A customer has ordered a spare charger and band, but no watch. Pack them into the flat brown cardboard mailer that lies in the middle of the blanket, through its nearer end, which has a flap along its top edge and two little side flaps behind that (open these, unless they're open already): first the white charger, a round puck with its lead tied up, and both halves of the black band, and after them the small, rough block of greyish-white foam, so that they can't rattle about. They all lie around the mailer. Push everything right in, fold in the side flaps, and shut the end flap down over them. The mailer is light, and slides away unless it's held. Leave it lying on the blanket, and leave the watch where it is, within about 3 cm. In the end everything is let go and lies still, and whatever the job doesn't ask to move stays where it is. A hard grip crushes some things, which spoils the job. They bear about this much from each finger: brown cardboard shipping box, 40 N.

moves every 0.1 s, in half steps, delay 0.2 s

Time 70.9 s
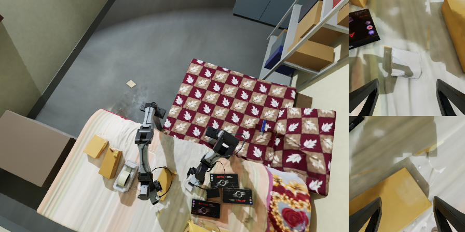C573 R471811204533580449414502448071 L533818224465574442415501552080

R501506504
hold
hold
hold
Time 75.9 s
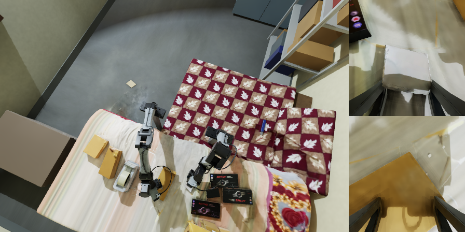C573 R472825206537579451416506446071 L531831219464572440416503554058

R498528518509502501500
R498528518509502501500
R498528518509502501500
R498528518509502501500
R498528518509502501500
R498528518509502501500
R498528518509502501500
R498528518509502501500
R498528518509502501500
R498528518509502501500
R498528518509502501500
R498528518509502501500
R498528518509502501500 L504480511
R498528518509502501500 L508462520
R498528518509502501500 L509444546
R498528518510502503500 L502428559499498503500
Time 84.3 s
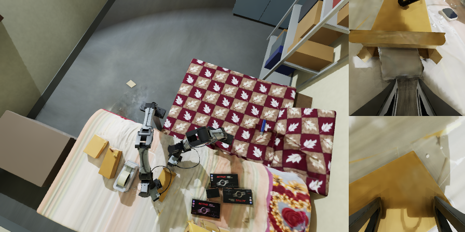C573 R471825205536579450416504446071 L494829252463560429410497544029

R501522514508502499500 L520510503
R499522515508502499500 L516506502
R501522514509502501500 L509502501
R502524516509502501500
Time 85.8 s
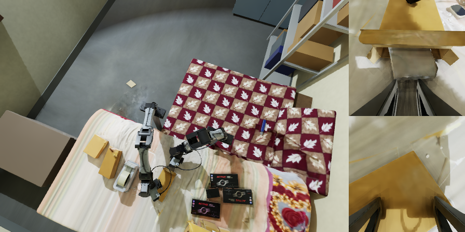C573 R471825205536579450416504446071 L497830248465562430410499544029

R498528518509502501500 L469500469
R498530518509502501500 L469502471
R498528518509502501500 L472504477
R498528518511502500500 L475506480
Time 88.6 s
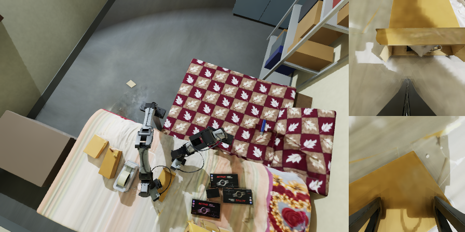C573 R471825205536579450416504446071 L502830247468568435411502546000

R498528518509502501500 L494478511498500507500
R498530518511502500500 L495478508498500507500
R498530518509502501500 L496480506498500507500
R498528518509502501500 L496486501
R498528518511502500500 L498494501
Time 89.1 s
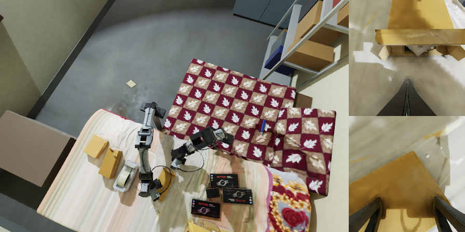C573 R471825205536579450416504446071 L502829248466568435411500546000

R498530518511502500500
R498528518509502501500
R498528518509502501500
R498528518509502501500
R498530518509502501500 L486508492493500503500
R498530518511502500500 L474516482487500505500
R498528518511502500500 L474530478487500501500
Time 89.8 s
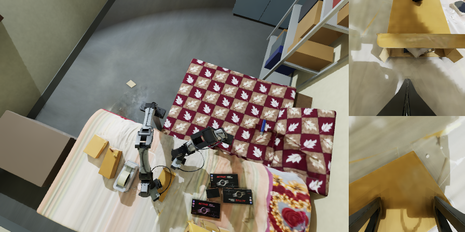C573 R471825205536579450416504446071 L501827248464566434411497546000

R498528518509502501500 L482546475491498493500
R498528518509502501500 L484536470494500490500
R498530518511502500500 L485528467495498491500
R498530518511502500500 L489524466497500493500
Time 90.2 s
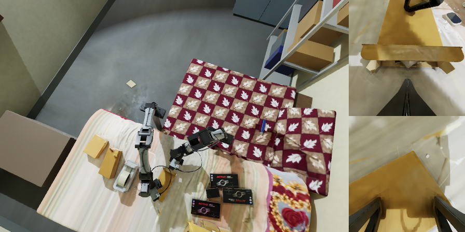C573 R471825205536579450416504446071 L496828246460560431412495546000

R498528518509502501500 L495528465498498490500
R498528518509502501500 L499530464500498489500
R498528518511502500500 L498530467501500491500
R498530518511502500500 L501530476501500491500
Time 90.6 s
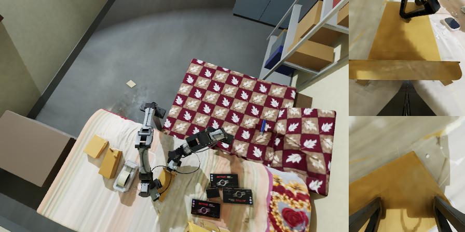C573 R471825205536579450416504446071 L492828242460559430412495547000

R498528518509502501500 L504532483503500490500
R498528518509502501500 L506530487503500490500
R498528518509502501500 L506530487503500492500
R498530518511502500500 L527522504505500492500
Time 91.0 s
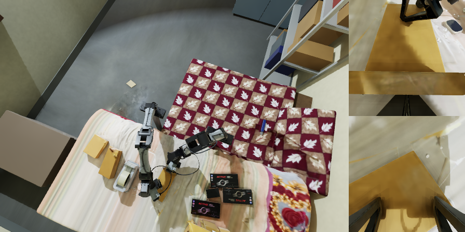C573 R471825205536579450416504446071 L491828240460558429411496546000

R498530518511502500500 L549514522506500489500
R498528518509502501500 L573510523508500488500
R498528518509502501500 L579492514507500495500
R498528518511502500500 L575484488504500500500
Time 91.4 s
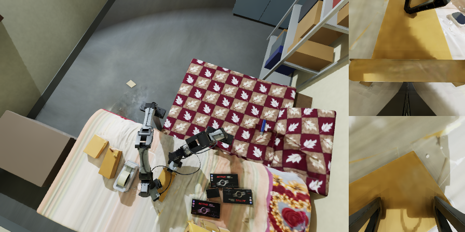C573 R471825205536579450416504446071 L496831242463562431411499546000

R498530518511502500500 L576488470
R498528518509502501500 L561498474
R498528518509502501500 L532502477503506497500
R498530518511502500500 L503502475502508499500
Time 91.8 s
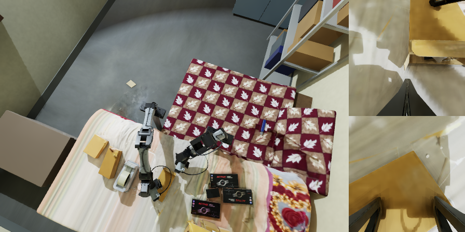C573 R471825205536579450416504446071 L509829240466564431410499544000

R498530518511502500500 L490500469500508500500
R498528518509502501500 L482498464
R498528518509502501500 L469500480
R498530518511502500500 L466508500
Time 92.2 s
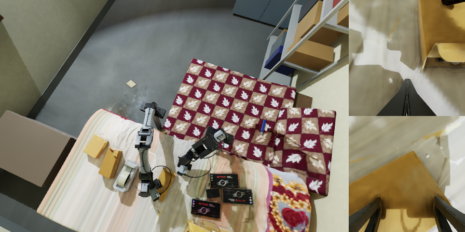C573 R471825205536579450416504446071 L512829236465564432411499545000

R498530518511502500500 L471516513
R498528518509502501500 L475518518
R498528518509502501500 L481518516
R498530518511502500500 L484516513
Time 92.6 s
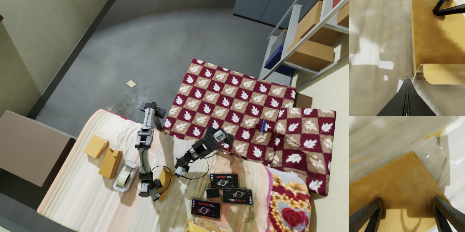C573 R471825205536579450416504446071 L507828235463563432412498547000

R498528518509502501500 L484516508
R500528517509502501500 L483516507499496498500
R498528518511502500500 L488516502
R498530518511502500500 L496516501
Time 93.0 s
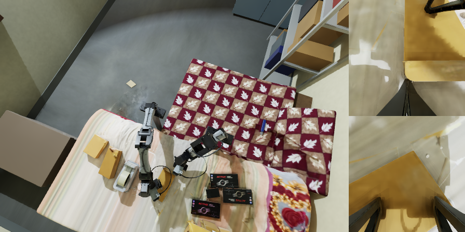C573 R471825205536579450416504446071 L504828237462564433412498548000

R498528518509502501500 L502514499
R498528518509502501500 L500516496
R498528518509502501500 L496516491
R498530518511502500500 L495516487
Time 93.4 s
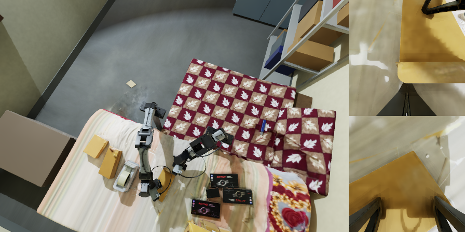C573 R471825205536579450416504446071 L502828237462563432412498547000

R498530518511502500500 L496518484
R498528518509502501500 L499518487
R498528518509502501500 L502518493
R498530518511502500500 L505518496
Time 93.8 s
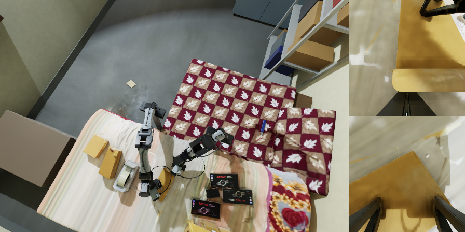C573 R471825205536579450416504446071 L501829236462563432412497547000

R498530518511502500500 L505518496
R498528518509502501500 L507518495
R498528518509502501500 L507518495
R498528518511502500500 L507514495
R498530518511502500500 L504506494
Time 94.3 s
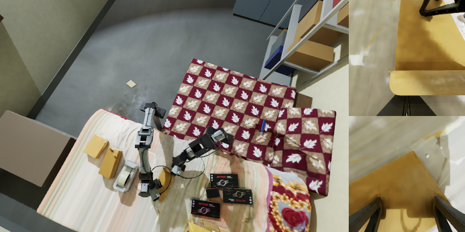C573 R471825205536579450416504446071 L500829236462563432412498547000

R498528518509502501500 L502502495
R498528518509502501500
R498530518511502500500
R498530518511502500500
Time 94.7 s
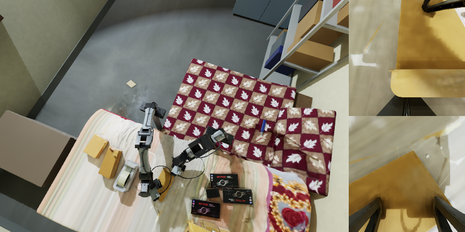C573 R471825205536579450416504446071 L501831236463564432412499547000

R498528518509502501500
R498528518509502501500
R498528518509502501500 L502494521
R498528518511502500500 L501490542
R498528518511502500500 L485488562
R498528518509502501500 L465484576
R498528518509502501500 L441474568498498507500
R498530518511502500500 L425474561502498510500
R498530518511502500500 L425476551502498512500
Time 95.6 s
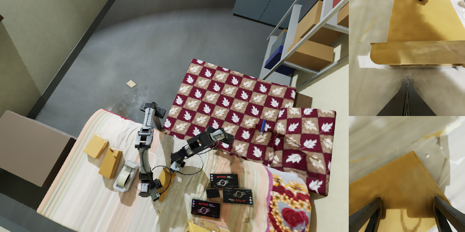C573 R471825205536579450416504446071 L499832243467565432412504547000

R498528518509502501500 L425476544501496513500
R500528517509502501500 L425482544500496511500
R498528518509502501500 L433490543501496508500
R498528518509502501500 L447498525502496506500
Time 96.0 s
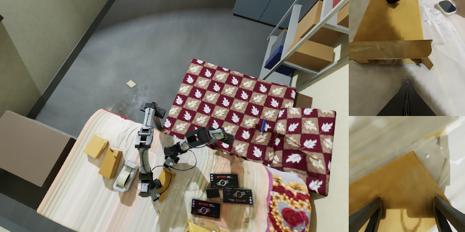C573 R471825205536579450416504446071 L487829251465565433412502548000

R498528518511502500500 L459500505500496506500
R498530518511502500500 L470502488500496506500
R498528518509502501500 L479504480
R498528518509502501500 L502504482
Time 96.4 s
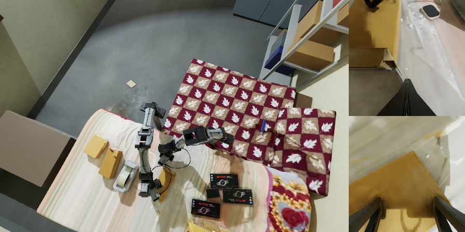C573 R471825205536579450416504446071 L478829254464565433412500547000

R498528518509502501500 L522502481
R498530518511502500500 L527504487
R498530518511502500500 L531508497
R498528518509502501500 L528504500
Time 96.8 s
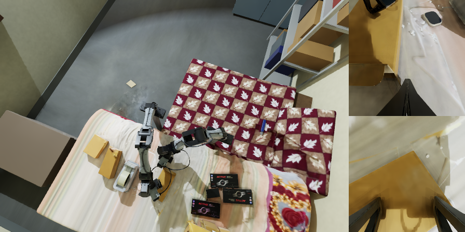C573 R471825205536579450416504446071 L478829250464563431411499545000

R498528518509502501500 L524498501
R498528518509502501500 L521496498
R498528518509502501500 L516494496500504504500
R498530518511502500500 L508490499500504504500
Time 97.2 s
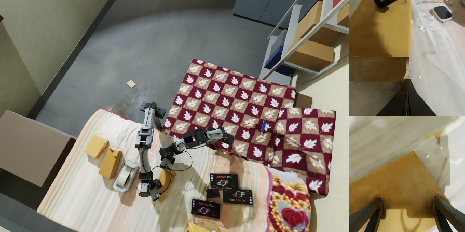C573 R471825205536579450416504446071 L482831248466564431411501545000

R498528518511502500500 L506492504
R498528518509502501500 L501494502
R498528518509502501500 L497494497
R498528518511502500500 L493496492
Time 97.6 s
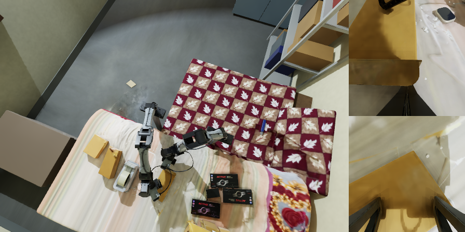C573 R471825205536579450416504446071 L483831246465563431411500545000

R498530518511502500500 L487496488
R498528518509502501500 L484496493501504504500
R498528518509502501500 L487498499501504504500
R498530518511502500500 L487498499501504504500
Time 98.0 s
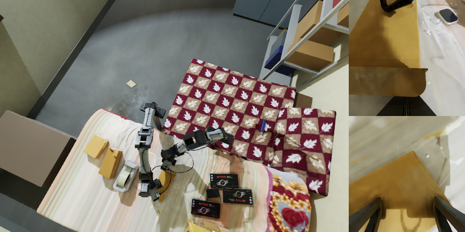C573 R471825205536579450416504446071 L484831245466563430411501545000

R498530518511502500500 L487498499502504506500
R498528518509502501500 L498494511502504506500
R498528518509502501500 L507490523502504506500
R498528518511502500500 L525486531506504504500
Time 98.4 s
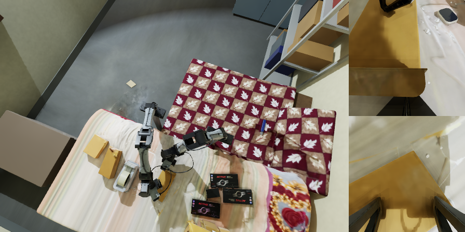C573 R471825205536579450416504446071 L484831245466563430411502545000

R498530518511502500500 L537484535508502499500
R498528518509502501500 L532472533508502503500
R498528518509502501500 L524470529508502505500
R498528518511502500500 L520470524508502505500
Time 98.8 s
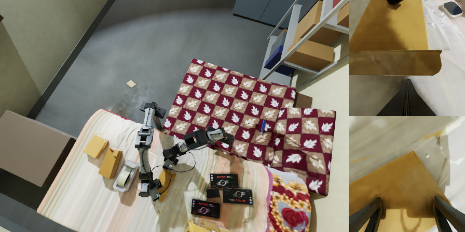C573 R471825205536579450416504446071 L488832247467565431411503545000

R498530518511502500500 L516472524507502506500
R498528518509502501500 L513474523507502506500
R498528518509502501500 L515476522506502504500
R498528518509502501500 L510478520506502504500
